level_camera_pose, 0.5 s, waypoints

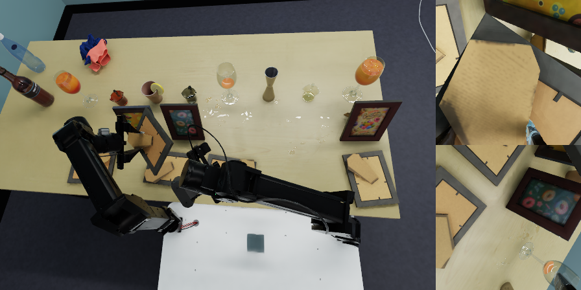R -121 673 172, -35 83 42, -41 -54 73, 86. L -366 741 292, 43 83 36, 12 -44 89, 52. Camera 943, -12 93 33, 99 13 0
R470668293465583542459446573086 L409685323543583536512456589052

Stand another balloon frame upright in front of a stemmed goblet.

R465671285457575551436435542086 L429690321558578523533452581011
